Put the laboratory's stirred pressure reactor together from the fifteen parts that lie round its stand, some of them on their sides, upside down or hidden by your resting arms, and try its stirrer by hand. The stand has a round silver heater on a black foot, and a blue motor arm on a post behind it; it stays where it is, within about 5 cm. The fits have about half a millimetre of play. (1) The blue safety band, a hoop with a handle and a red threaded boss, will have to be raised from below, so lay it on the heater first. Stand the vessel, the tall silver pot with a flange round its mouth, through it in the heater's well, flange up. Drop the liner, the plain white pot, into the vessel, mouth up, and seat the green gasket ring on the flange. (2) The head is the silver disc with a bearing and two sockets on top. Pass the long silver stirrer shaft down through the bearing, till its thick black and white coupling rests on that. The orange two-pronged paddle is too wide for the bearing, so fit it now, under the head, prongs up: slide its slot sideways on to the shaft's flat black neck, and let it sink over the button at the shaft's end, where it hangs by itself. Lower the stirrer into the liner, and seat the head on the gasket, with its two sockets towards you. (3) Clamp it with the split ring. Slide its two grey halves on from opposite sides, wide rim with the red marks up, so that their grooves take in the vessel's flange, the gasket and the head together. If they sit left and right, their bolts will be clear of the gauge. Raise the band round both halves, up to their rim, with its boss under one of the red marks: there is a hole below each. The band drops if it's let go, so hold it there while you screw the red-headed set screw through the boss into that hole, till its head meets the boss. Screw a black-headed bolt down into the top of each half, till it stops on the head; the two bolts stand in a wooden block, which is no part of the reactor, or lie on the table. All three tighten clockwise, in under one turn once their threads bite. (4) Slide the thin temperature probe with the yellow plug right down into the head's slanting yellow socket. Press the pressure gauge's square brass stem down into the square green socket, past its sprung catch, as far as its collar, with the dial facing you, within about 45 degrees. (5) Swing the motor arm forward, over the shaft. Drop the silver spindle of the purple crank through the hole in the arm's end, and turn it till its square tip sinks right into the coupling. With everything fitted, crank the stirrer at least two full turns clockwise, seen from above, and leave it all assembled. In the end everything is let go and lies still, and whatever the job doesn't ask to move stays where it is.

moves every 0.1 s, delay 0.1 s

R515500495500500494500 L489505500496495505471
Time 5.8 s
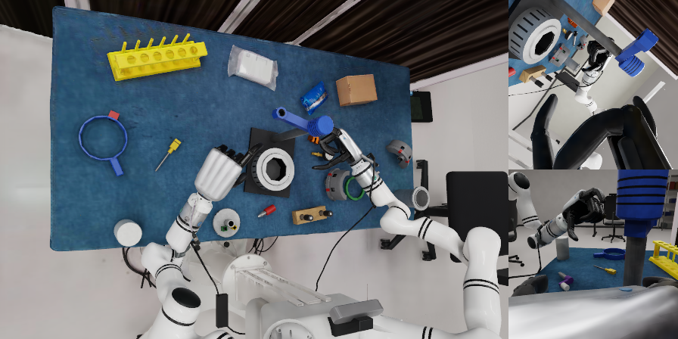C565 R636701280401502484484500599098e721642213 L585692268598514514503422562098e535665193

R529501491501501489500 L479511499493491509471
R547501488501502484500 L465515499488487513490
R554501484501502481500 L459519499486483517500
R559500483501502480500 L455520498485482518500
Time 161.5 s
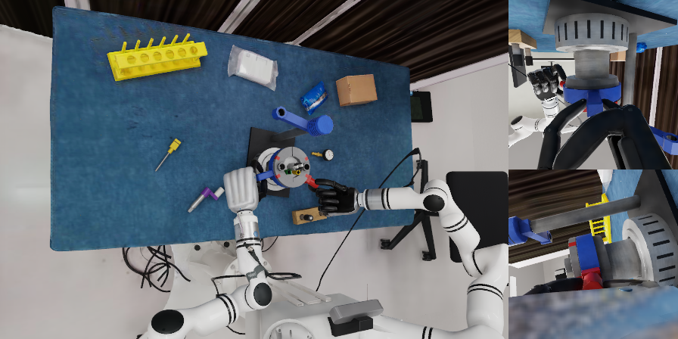C565 R643711257422510561490595471019e724646208 L603712260592522534466499594017e533668183

R501499504483501508490
R501499504483501508490
R500500500500500500490
R500500500500500500490
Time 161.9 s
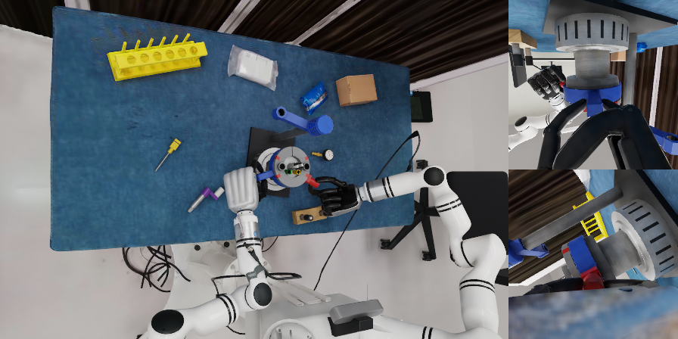C565 R643711258421515560483588456019e718647213 L603712261591522534466499594017e533668183

hold
R500499501497500501490
hold
hold
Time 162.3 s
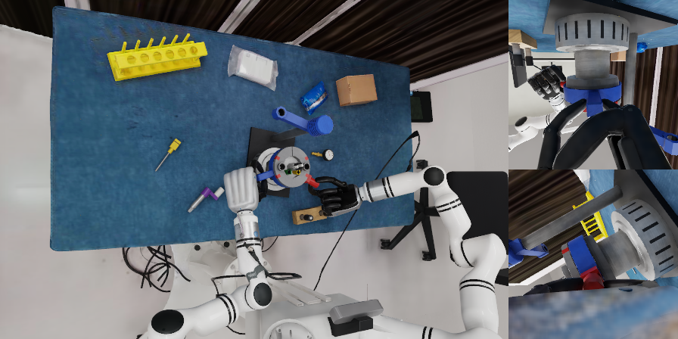C565 R643711257420515559483587455019e718647213 L603712260592522533466499594017e533668183

hold
hold
R500500500500500500521
R500500500500500500521
R500500500500500500515
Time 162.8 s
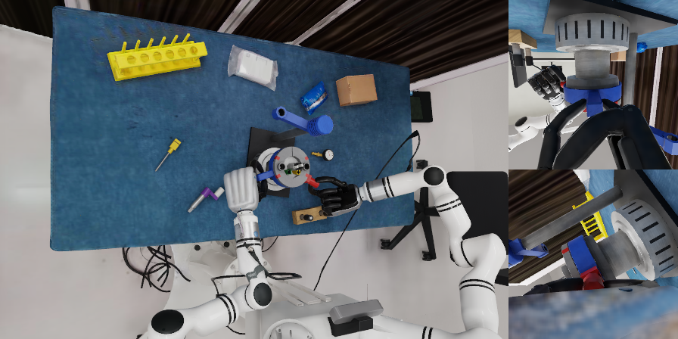C565 R643711257420515559483587455027e718647213 L603712260592522534466499594017e533668183

hold
hold
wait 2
R504498495
R508496489
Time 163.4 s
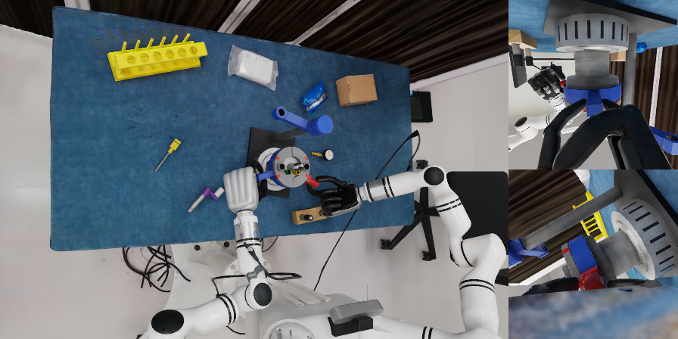C565 R643710257420515559483587454029e719647212 L603712260592522534466499594017e533668183

R512494485499502500500
R512494483497504500500
R508493484491509499500
R503492487486514498500
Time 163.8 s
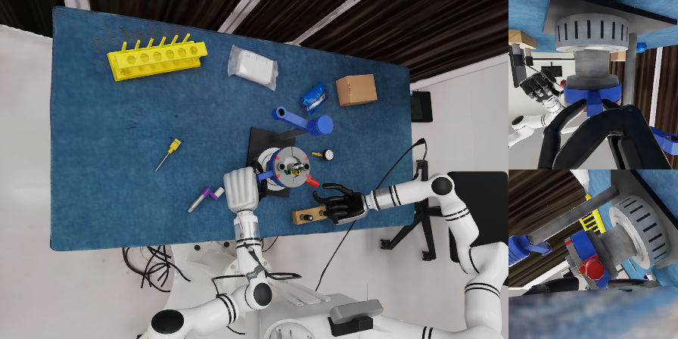C565 R648708251426520564480584450029e726646207 L603712260592522534466499594017e533668183

R499493488483517499500
R499496489482519499500
R499499490481519500500
R499501492481519501500
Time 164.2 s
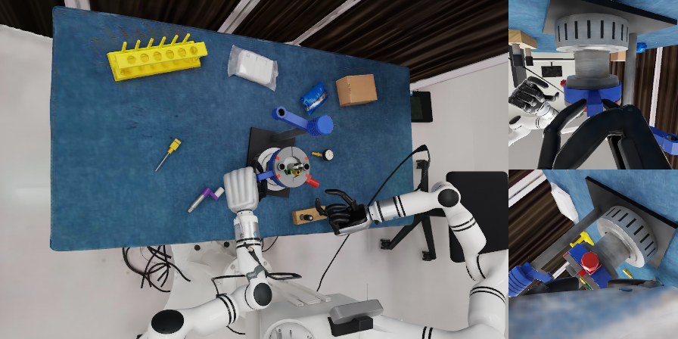C565 R647706247446541573465569436029e730645202 L603712260592522534466499594017e533668183

R499503492480519501500
R499503492481519501500
R499503492481520501500
R499502492481520501500
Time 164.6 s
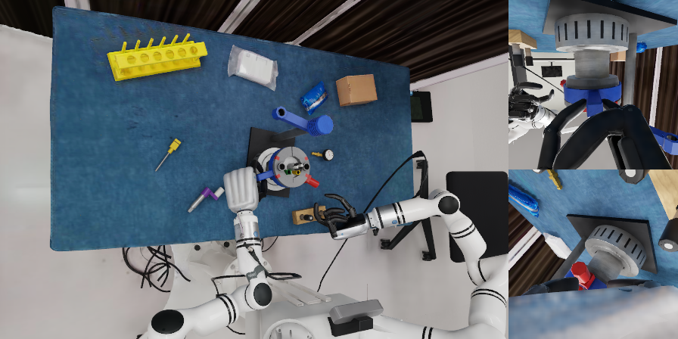C565 R647708244468563571445549432029e732646199 L603712260592522534466499594017e533668183

R499502492480519501500
R499502492481519501500e503506491
R499503493481520501500e503506490
R498501493481520501500
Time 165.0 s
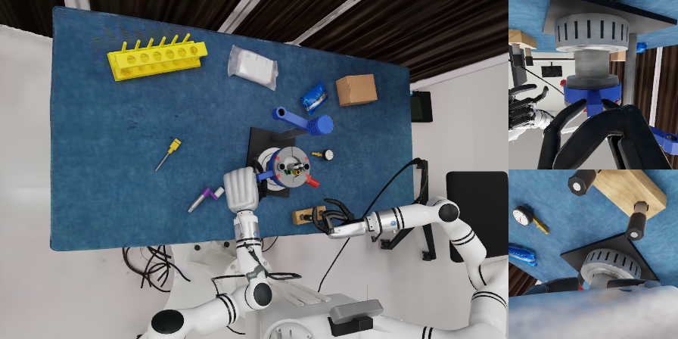C565 R647709241487582556426529440029e734647196 L603712260592522534466499594017e533668183

R498501493481519501500
R499502493481519501500
R500503493481520501500
R500503493481520501500
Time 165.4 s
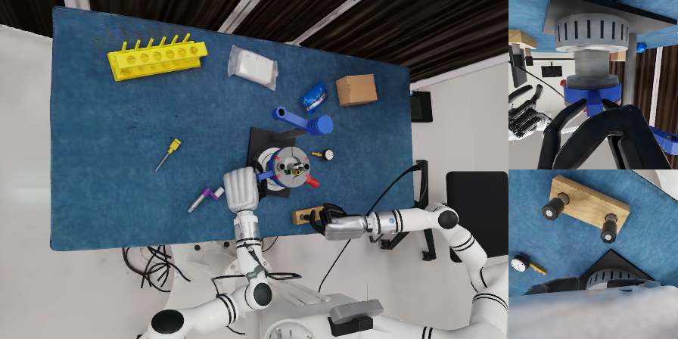C565 R647709238499595531410513458029e735646194 L603712260592522534466499594017e533668183

R500503493481519501500
R500503494482519500500
R500505494483517501500
R501507495485514502500e500504496
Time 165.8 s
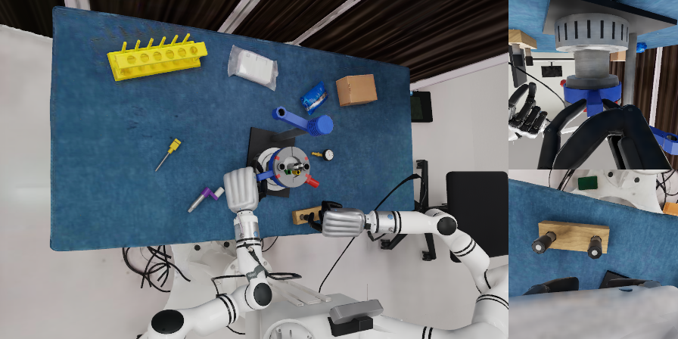C565 R647711235504600503402504482029e737645193 L603712260592522534466499594017e533668183

R502509495488511502500
R502509497491509502500
R501506497493506501500
R501504498496503501500
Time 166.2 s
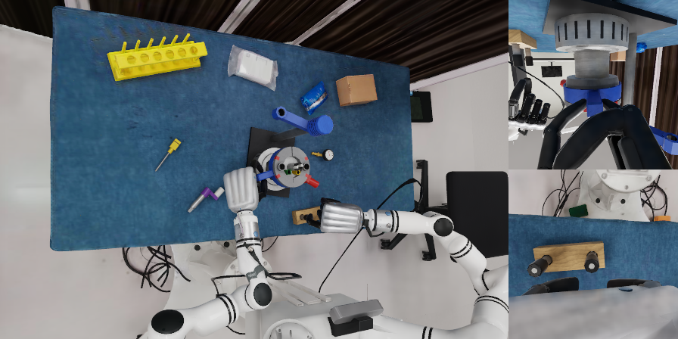C565 R648714234501599488400500495029e737646192 L603712260592522534466499594017e533668183

R500502499
hold
hold
hold
